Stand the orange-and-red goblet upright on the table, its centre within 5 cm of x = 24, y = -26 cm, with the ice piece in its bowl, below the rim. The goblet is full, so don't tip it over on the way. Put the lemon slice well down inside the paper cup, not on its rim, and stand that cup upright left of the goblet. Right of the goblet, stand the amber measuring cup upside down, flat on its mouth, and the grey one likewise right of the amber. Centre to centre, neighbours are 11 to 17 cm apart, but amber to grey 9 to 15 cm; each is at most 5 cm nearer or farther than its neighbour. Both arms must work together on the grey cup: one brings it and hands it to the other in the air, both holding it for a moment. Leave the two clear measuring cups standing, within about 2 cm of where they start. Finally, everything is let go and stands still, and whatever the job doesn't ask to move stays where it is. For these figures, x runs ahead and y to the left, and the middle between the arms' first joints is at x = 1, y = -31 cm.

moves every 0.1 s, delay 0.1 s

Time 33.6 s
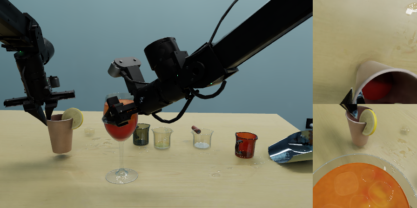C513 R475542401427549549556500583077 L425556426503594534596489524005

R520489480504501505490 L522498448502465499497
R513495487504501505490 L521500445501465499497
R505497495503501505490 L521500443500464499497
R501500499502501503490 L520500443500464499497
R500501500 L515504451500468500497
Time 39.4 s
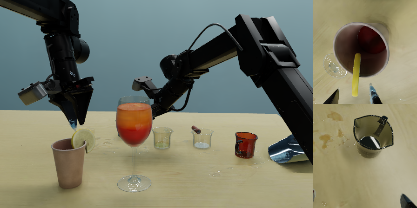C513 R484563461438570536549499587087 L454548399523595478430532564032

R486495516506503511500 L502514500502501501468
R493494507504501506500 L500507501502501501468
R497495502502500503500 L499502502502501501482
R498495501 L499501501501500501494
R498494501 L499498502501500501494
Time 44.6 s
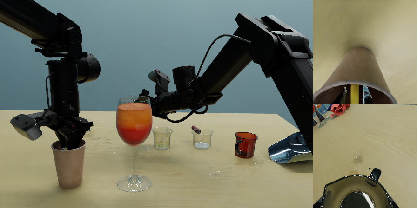C513 R481550459416524549554552567054 L449561392500600500428500569019

R520437487487505547490
R518440491486504545490
R517443494485503542490
R514454497489503533490
R510464497492502525490
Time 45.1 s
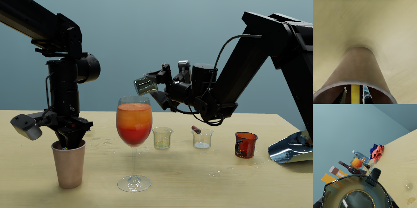C513 R488528455419483557512589544054 L449561392500600500428500569019

R505478497497501514490
R503486498500501507490
R503490499502501503490
R503491499
R502491499503501502490
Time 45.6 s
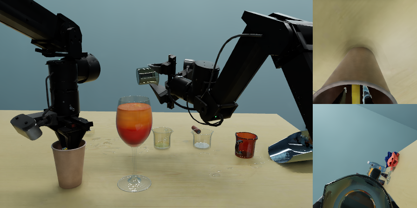C513 R490523455423475559499593538054 L449561392500600500428500569019

R502491499503501501490
R502492499
R501495499
hold
hold
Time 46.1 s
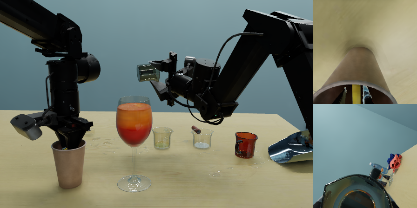C513 R490521455424473559498592540054 L449561392500600500428500569019

hold
L500494500
L500488500
L500476500
L500468499500500499500
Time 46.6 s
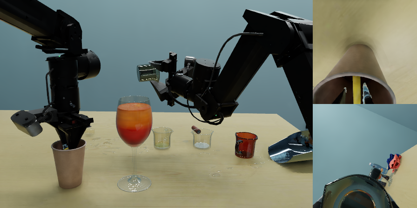C513 R490521455424473559498592540054 L450558392500600500428500569019

L506466509506505497500
L511468518511509494500
L521469535521516490540
L529468548528522486540
L535466557534526484540
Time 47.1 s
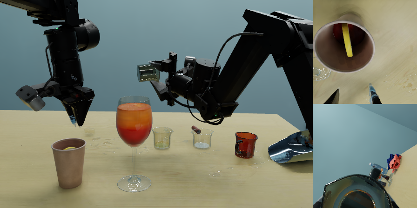C513 R490521455424473559498592540054 L454544401510598518438492578041

L537463560536527483537
L538461561537527483525
L538461560537527483511
L538461559536527484500
L537461557536527484500
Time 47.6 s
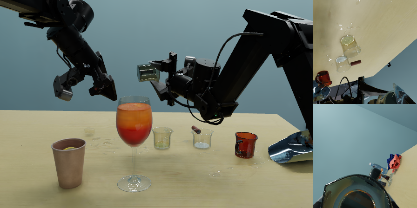C513 R490521455424473559498592540054 L470530428547571553465460585087

L530465545530522487500
L524468534525517489500
L515477518516510493500
L508485508509506496500
L503490503504503498500
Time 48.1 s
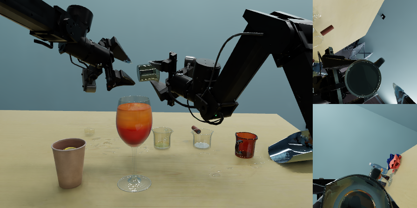C513 R490521455424473559498592540054 L480521445570543557478437575087

L502492502503502498500
L501494501503501499500
L501494501503501499500
L501494501503501499500
L501495501
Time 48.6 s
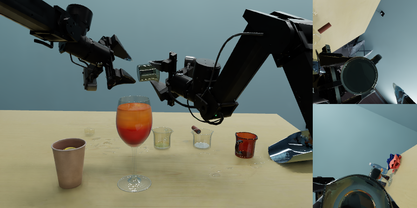C513 R490521455424473559498592540054 L480520445571541557478436574087

L501497500
hold
hold
hold
hold
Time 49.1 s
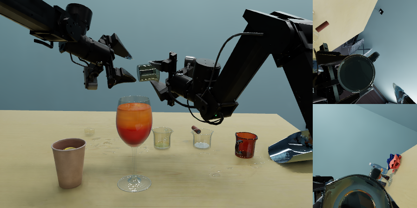C513 R490521455424473559498592540054 L480519445572540557478435573087

L504501502
L508502505
L516507512
L523511518
L522512519
L518510518
L511505512
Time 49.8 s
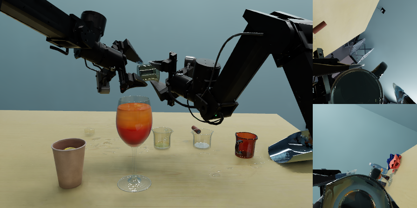C513 R490521455424473559498592540054 L489524451573540556480435573087

L505501508
L502500505500498499460
L501500504500499499460
L500501503499499500460
L500502502499499500460
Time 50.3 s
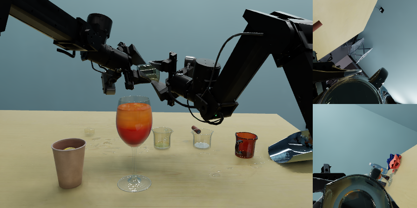C513 R490521455424473559498592540054 L491524453573539556479435573053

L500502501499499500460
L500501501499499500460
L500501501499499500460
hold
L499501501
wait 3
R499500500500499500527
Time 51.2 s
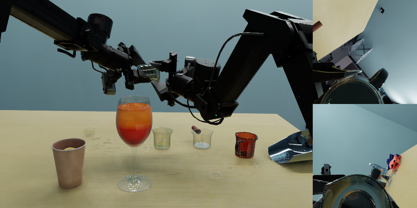C513 R490521455424473560498592540054 L491524453572540556479435573050

R499500500500499500527
R503501497500499500523 L498500501
R507503495500500500505 L498497502
R517508488 L498497501503502502490
R525510483 L500499499504504505490
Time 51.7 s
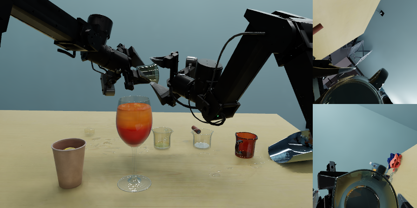C513 R492521453424473559498592540080 L490525454571541557477436574050

R535511481494503499500 L512508487508510514490
R541510481489506498500 L524516476512515521490
R552513482481511495500 L539526462515520529490
R562518484474515493500 L546530454518523534490
R570523484469518492500 L547533452520523537490
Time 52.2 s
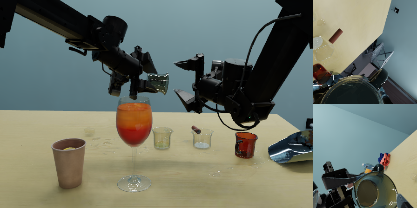C513 R511524443429485569506596527080 L500532444568554550511426566050

R572527483467519491500 L545533453520523537490
R572531481465519491500 L543534454519523537490
R572533479465518490500 L543534455519523537490
R573534476464518490500 L542534455519522537490
R573531475465518490500 L541534454519522537490
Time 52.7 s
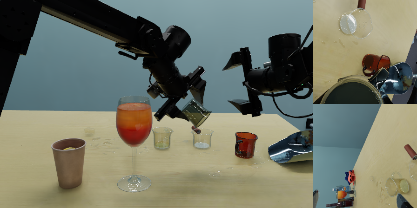C513 R546530435454528584520596479080 L524548421548575544571437530050

R572529474465518491500 L540534454519522537490
R571528472465518491500 L539533455519522537490
R562525474469516492500 L533532460517520534490
R553523476473513493500 L528531464516518532490
R533518482481508496500 L517527476512512523490
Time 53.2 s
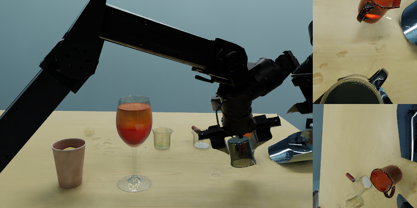C513 R576537427482567572520574436080 L545562400525582551597476490050

R518513488488504498500 L506523488509507516490
R506509494493502500500 L499513500505502509490
R503506497496501501500 L497506505504501504490
R501505497497501501500 L496501504503500502490
R501505497497501501500 L497500503
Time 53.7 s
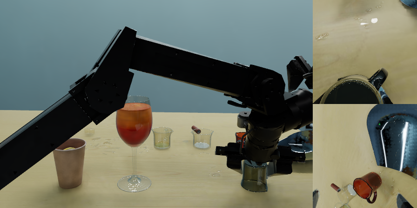C513 R585540423490577562518563425080 L551572393515581557597499477050

R500505498497500501500 L497500501500501502530
R500505498497500501500 L497501501500501502530
R500503498 L497501501500501502525
R501502499 L497501501500501502507
L497501500
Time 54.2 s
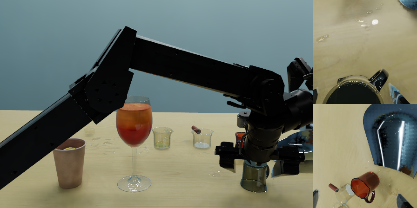C513 R585541422489579561518562423080 L551572393514580558597499477078

L498500500
hold
hold
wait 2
R493503502496502498500 L499494497
R486506504493504495500 L498489493
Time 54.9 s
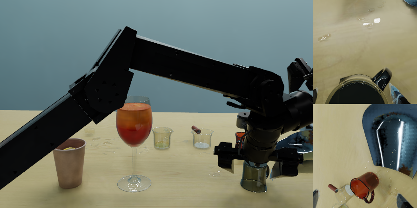C513 R585541422490579560518561423080 L550573393513581557597501476078

R469514510483508490509 L496479488
R458520514475512485509 L493472485500500498500
R448526515469515481505 L486467493497505492500
R447528512467518478500 L478464505494510487500
R459523507472516481500 L471458523490516478500
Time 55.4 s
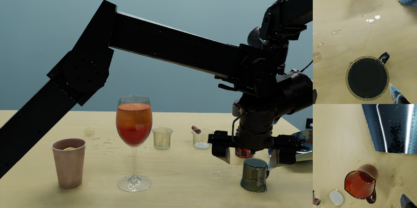C513 R565549431513594531519528406087 L545563388519582554596497472078

R471517501477514484500 L466453535489520472500
R491507496487510489500 L465449536488524469500
R500502493494505493500 L466448532488527468500
R504498494497502496500 L464450528487528469500
R504498498499501497500 L462451526487529469500
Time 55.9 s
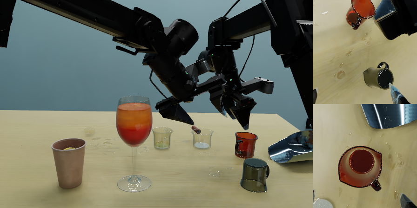C513 R553556433530595504509502400087 L525542405564572525574450454078

R503500497499501497500 L462452525487528470500
R503499496 L463452522487528470500
R503499496 L470464514489523476500
R502500497 L477473507490518481500
R502500498 L490484500494512489500
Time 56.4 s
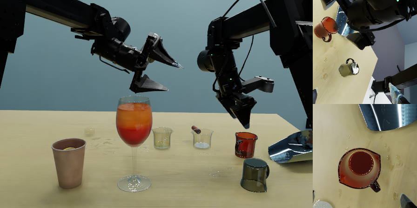C513 R554555433532595504508501400087 L506522421591539488528418450078

L498492495497507494500
L501497495499504497500
L502496497499503497500
L502497497499502497500
L502498497499502497500
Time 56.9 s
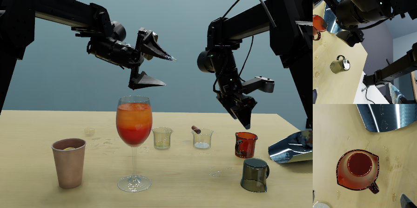C513 R554556433533594503508501400087 L504519420592533481520416450078

L502499498
L501497499
hold
hold
hold
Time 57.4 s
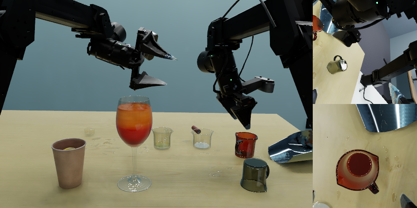C513 R554556432533594503508501400087 L505518420593531479518415451078

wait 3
R501504501
R503509502
R507521504
R511530505
R512534506
R511533507
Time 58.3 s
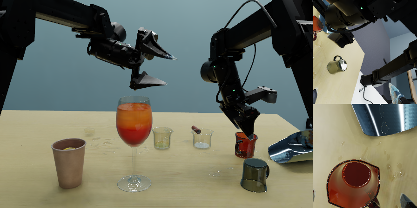C513 R557564432534594502507499400087 L505518420593531479517415451078

R507523506
R505515505
R502508504501498500460
R502505503500499500460
R501503502500499500460
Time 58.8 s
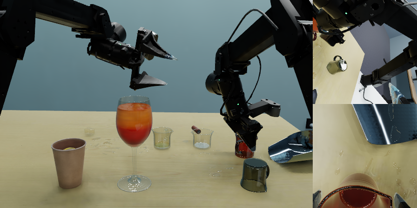C513 R560572433533594504507501400074 L505518420593531479517415451078

R501503501500499500460
R501502501500499500460
R500501501500500500460
R500492500500500501460
R500484500
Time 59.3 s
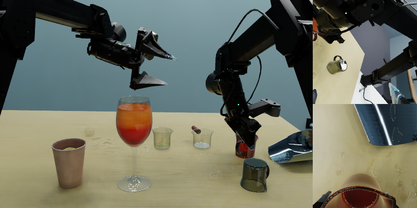C513 R560572434533594504508501400054 L505518420593531479517415451078

R495473498504500508490
R489465496508499514490
R481461493515499525490
R474463492520499532490
R468463493524498538490
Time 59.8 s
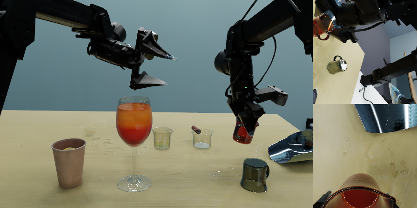C513 R556558430514598515506515401054 L505518420593531479517415451078

R465461496526498540490
R464460497526497541490
R463457497527498541490
R464455496527498542490
R464452496528497542490
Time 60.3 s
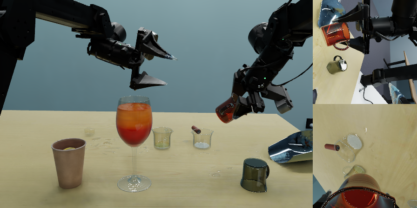C513 R544542425460577549487548413054 L505518420593531479517415451078

R465450496528497542490 L506498503498501498500
R466447495529497542490 L512496506496501495500
R471449495526497537490 L520494509492502492510
R475452495523497532490 L524492513490503489510
R484463496517497521490 L519493511492502491506
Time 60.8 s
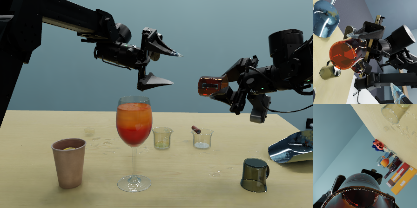C513 R531527421430522568454559433054 L510517423594523476510411456085

R491474497511497513490 L512494507495501494500
R496484499506498506490 L506495503498501497500
R496490498504498503490 L502498502
R496493498503498501490
R497493498503498501490
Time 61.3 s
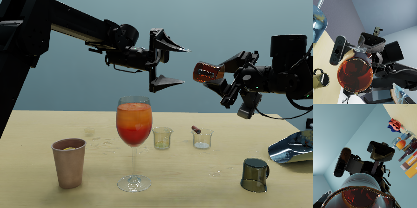C513 R528520420428505569446557439054 L515516424595514472502408461087

R497493498503498501490
R497493498503498501490
R498494499503498501490
R498496499
R499498500
hold
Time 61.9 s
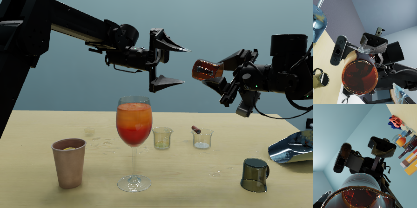C513 R527519420426502568446558439054 L515516424595514472502408461087

hold
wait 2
L503500498
L507500496
L518502491
L528501486
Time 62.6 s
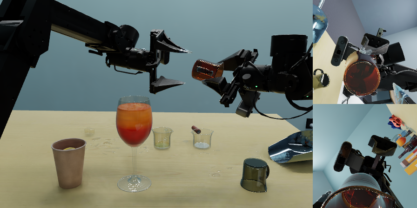C513 R527519420426502567446558439054 L516517424595514473503408462087

L531500486
L529500490
L519500496
L510501500
L504503502500498501460
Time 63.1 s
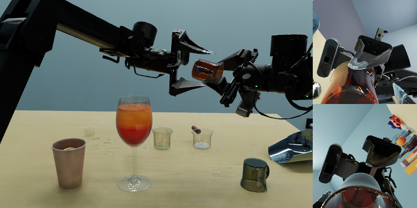C513 R527519420426502567446558439054 L528517418595514471502408461087

L502504502500498501460
L501503501500499501460
L501502500500499500460
L501501500500500500460
R500500500 L500501500500500500460
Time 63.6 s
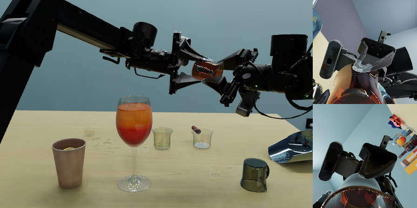C513 R527518420426502567446558439054 L528518419595515473503408461052

R500500500500500500529 L500501500500500500460
R500500500500500500529
R503500496500500500524 L500500500
R507500493500500500506 L499501501
R515502484499500499500 L496502503501500501490
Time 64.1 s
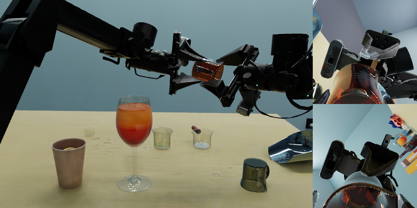C513 R528517420426501568446559440081 L529518419595514473503408461052

R520505478 L493504505502500502490
R516507473499498491500 L492517498507502509490
R510508472501496483500 L492528491513503515490
R508511472501493472500 L493547478520505525490
R509511474502492464500 L495558469525507531490
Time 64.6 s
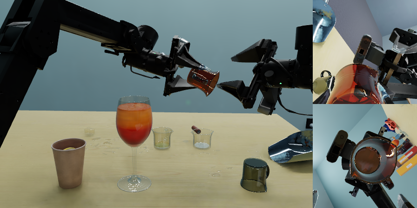C513 R536516409426508567455567441082 L526524419592530474514414451052

R524512483502489464500 L496562464528509534490
R539515493500487467500 L495560465530510535490
R552511507498486478500 L494554469531509534490
R556506513497484488500 L493552472530508534490
R548502514498486496500 L493548477527506531490
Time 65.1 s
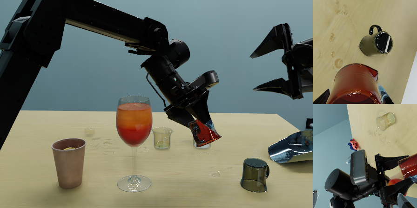C513 R554517410428541557498580440082 L525553401556582486539459418052

R535499510499488501500 L494544482525505527490
R516496503500492503500 L496534491517503518490
R506497499500495503500 L496528499511501511490
R498497496499497503500 L496519504506499506490
R497498497499498503500 L497511503503499503490
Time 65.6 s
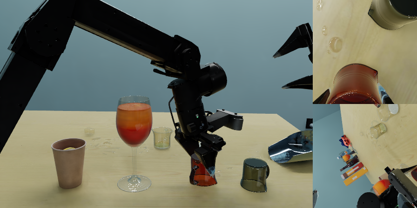C513 R567517415424544548507579439082 L523570393526596508538497408052

R497499497499499503500 L499504502
R497499497499499503500 L499502501
R497499497499499503500 L498502501500499501528
R497499497499500503500 L498502501500499501528
R498499498 L498502501500499501524
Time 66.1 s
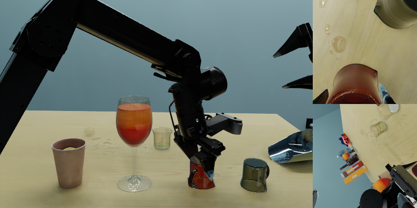C513 R567517415423543547507579439082 L523571394525596509539499408063

L498502501500499501506
L498502500
hold
hold
hold
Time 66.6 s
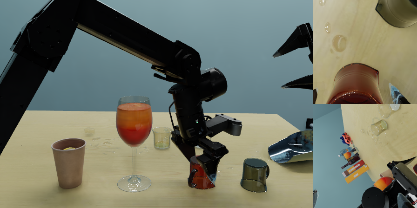C513 R567517415422542547506579439082 L523572394525596509539499408078

hold
hold
L499494499
L497488499
L493476499
L491466500500499499500
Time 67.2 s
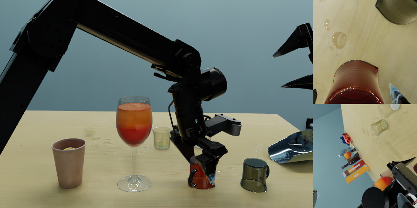C513 R567517414422542547506579438082 L522571393523597509539499408078

L485465512496495499500
L478471524492490500500
L464481540489485501478
L456489547488483502478
L450494550491484502487
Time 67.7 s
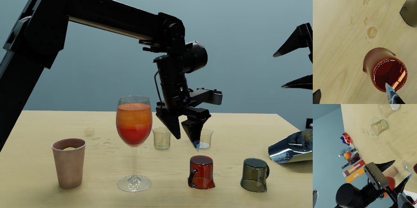C513 R567517414422542547506579438082 L512558405524597505552491415064

L448496550494485501500
L448499548498488500500
L447501548501489500500
L446502548504490499500
L446503549506491499500
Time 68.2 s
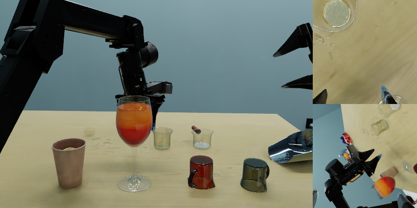C513 R567517414422542547506579438082 L486557429521598506572488432057

L445505550508491499500
L445506550508491499500
L445507550509492498500
L444507550510493498500
L445506550511493497500
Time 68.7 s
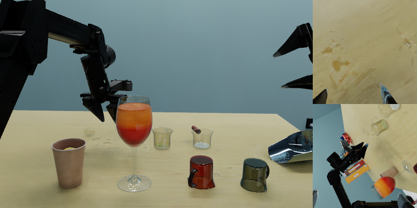C513 R567517414422542547506579438082 L459561452520596520583494444057

L448505549512493497500
L460504540510495497500
L470502532508497497500
L486499518505500498500
L497497509503501498500
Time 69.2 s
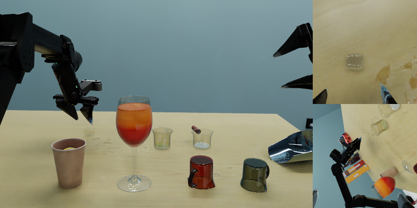C513 R567517414422542547506579439082 L436565469519592534589499454057

L504496503
L504497503
L503498502
L503497502
L502497502
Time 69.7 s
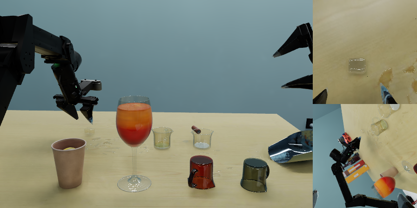C513 R567517414422542547506579439082 L436564470520592535589499454057

L502497502
L501498501
hold
hold
hold
